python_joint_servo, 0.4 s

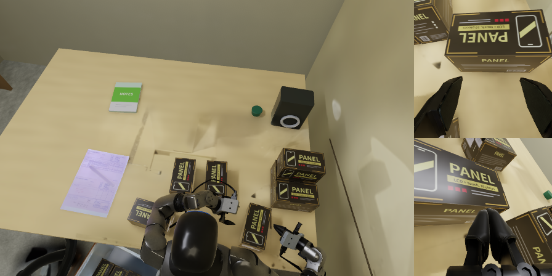R joints 39 -63 -28 15 43 -57 70, 150 -289 106, 59 69 -42, 79 -36 50, 0. L joints -69 18 -48 -21 -34 69 -34, 182 -129 112, -11 -75 -65, -98 20 -7, 67. Camera -100 -15 1121, 53 2 -85, 8 -100 2
right.servo_j([0.682, -1.094, -0.492, 0.270, 0.758, -0.997, 1.227])
right.gripper.move(0.000)
left.servo_j([-1.199, 0.307, -0.838, -0.361, -0.598, 1.202, -0.590])
left.gripper.move(0.067)

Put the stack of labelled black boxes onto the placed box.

right.servo_j([0.713, -1.063, -0.513, 0.289, 0.777, -1.037, 1.258])
left.servo_j([-1.165, 0.287, -0.855, -0.373, -0.592, 1.184, -0.562])
left.gripper.move(0.066)
